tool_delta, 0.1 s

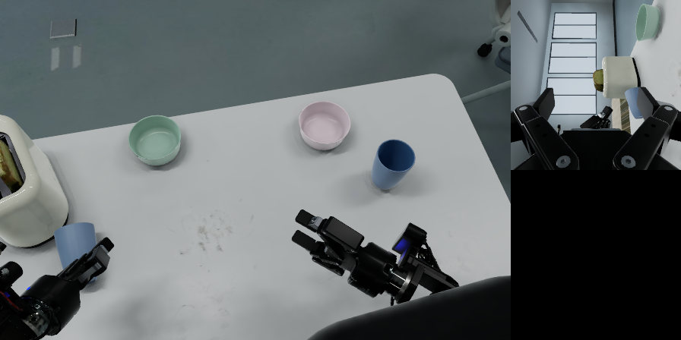R 66 715 283, -84 0 54, 0 100 0, 87. L -256 754 257, 30 52 80, 76 -63 13, 10. Camera 914, 0 88 47, 100 0 0

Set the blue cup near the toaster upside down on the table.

R500500500500500500500 L498494500499504483542
